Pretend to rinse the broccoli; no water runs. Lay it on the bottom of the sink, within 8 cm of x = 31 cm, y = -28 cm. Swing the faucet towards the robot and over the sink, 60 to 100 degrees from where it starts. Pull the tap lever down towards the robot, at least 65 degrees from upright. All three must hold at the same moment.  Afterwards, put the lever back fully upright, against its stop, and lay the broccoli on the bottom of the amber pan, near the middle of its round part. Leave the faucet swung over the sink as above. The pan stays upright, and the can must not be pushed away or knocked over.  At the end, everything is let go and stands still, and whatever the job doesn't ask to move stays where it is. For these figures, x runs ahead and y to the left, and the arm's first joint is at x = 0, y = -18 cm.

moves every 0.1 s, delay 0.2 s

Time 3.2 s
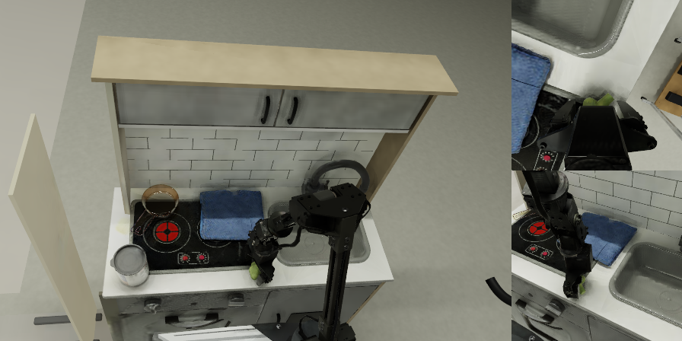C550 R535720361500600501450499587056

R500500500500500500460
R500500500500500500463
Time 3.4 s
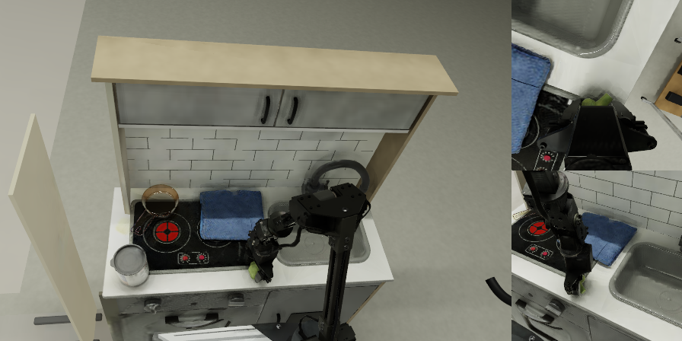C550 R535720361500600501450499587037

R500500500500500500464
R500500500500500500464
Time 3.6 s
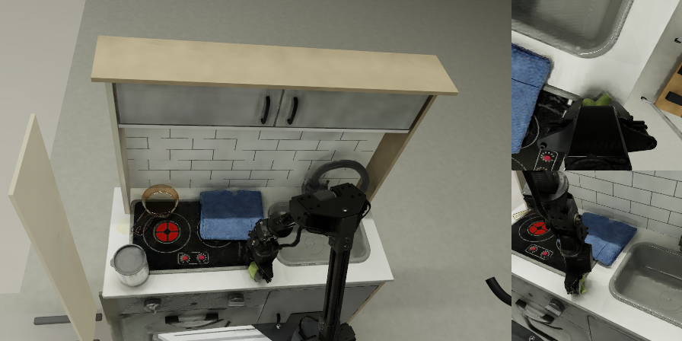C550 R535720361500600501450499587036

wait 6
R502486501500502500490
R504472502500504500490
R514471511501506500490
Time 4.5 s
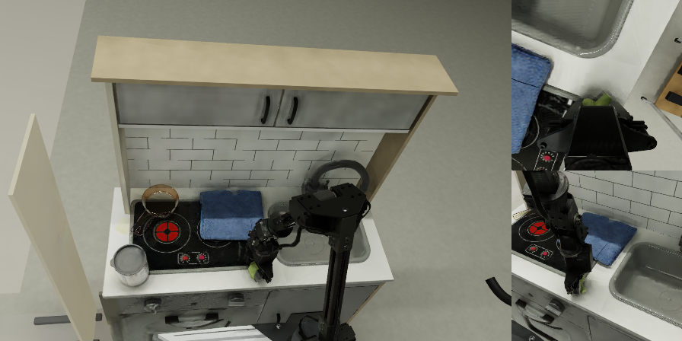C550 R535720361500600501450500587036

R523476519502507501490
R528482520501508500490
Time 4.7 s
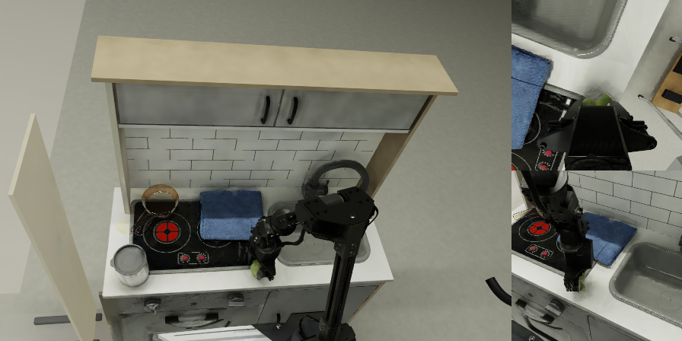C550 R537714361500600499454501589036

R530488523502507500490
R532494524502505500490
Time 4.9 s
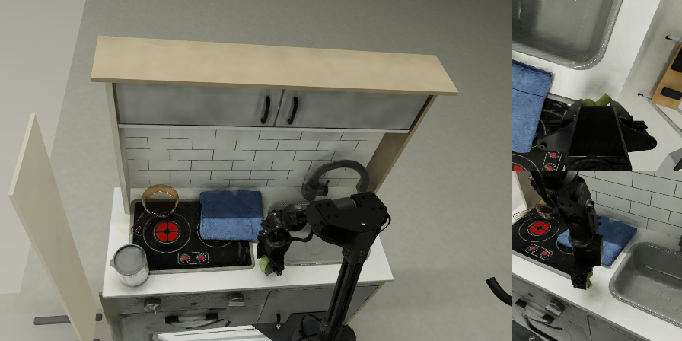C550 R543712364500600498459502591036

R534498523501505500490
R522499515501504500490
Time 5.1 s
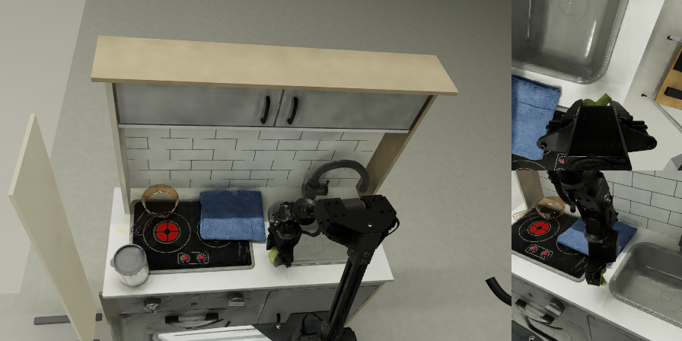C550 R548710369500600501461499592036

R523501513499505499490
R528501517499504499490
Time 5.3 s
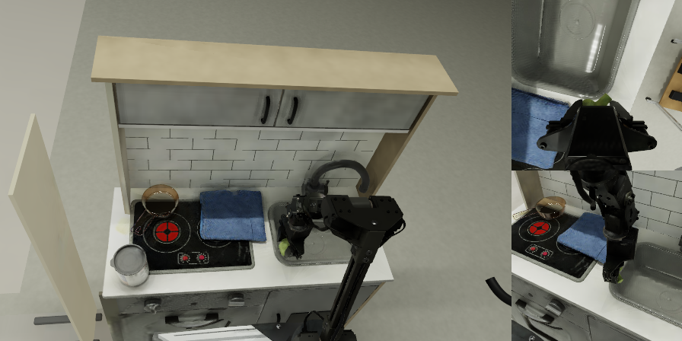C550 R553710372499600502464498593036

R533501521500505500490
R523501512499504500490
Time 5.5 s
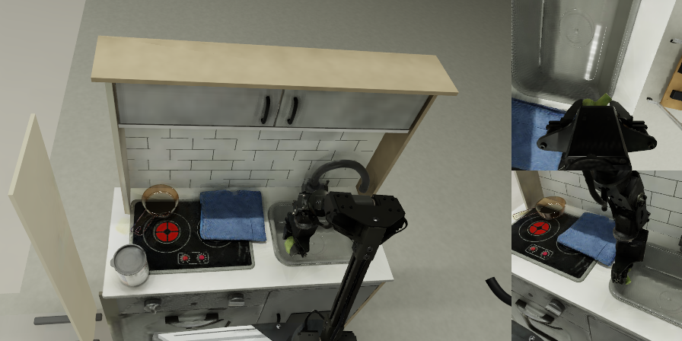C550 R557710376500600502465498594036

R522501512499504500490
R527501517499503499490
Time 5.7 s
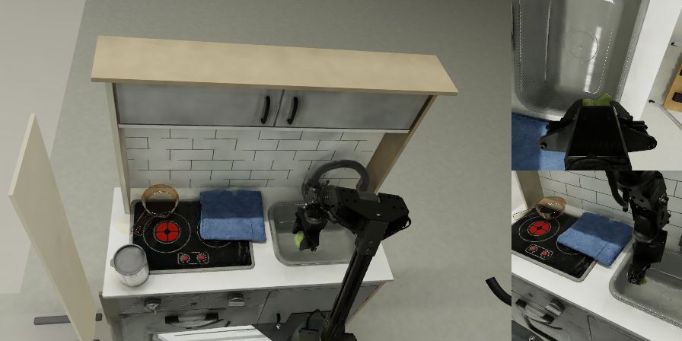C550 R563711379500600502469498595036

R534501521500505499490
R523501511499503500490
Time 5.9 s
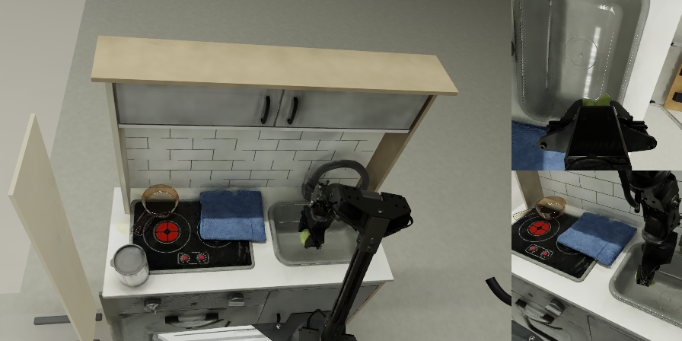C550 R566711382500600502470498595036

R521507511499503500490
R525512515499504500490
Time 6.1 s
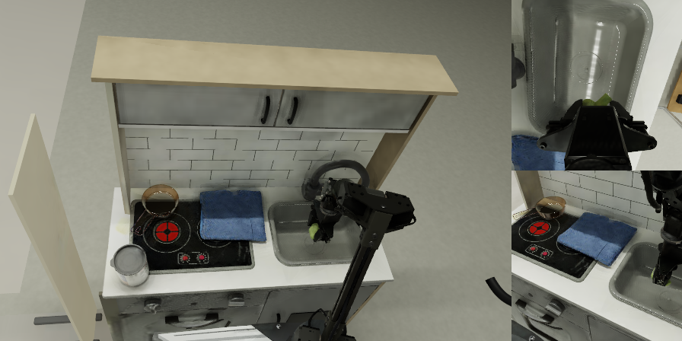C550 R572712385500600502473498596036

R526513516499504500490
R519523508499503500490
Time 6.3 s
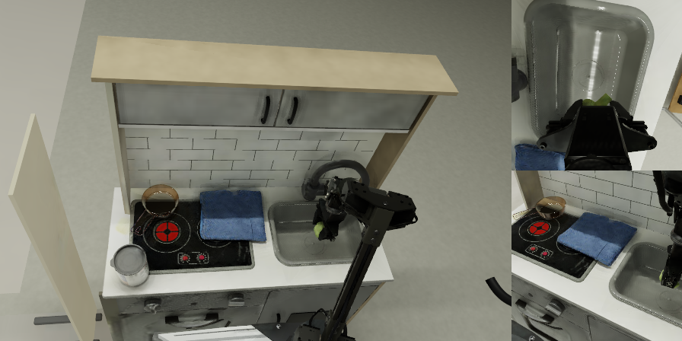C550 R575714388500600502475498597036

R511529504
R505528502
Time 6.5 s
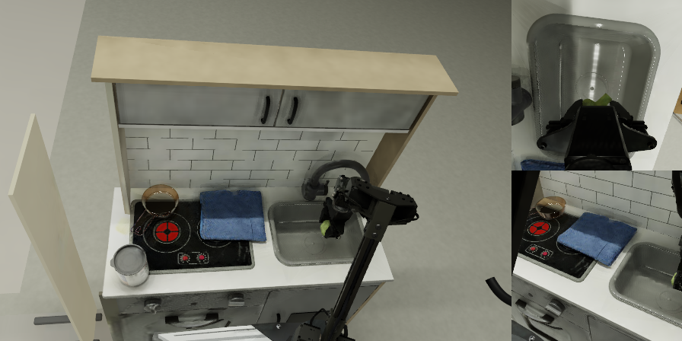C550 R580717390500600501478499597036

R503523502
R502518503
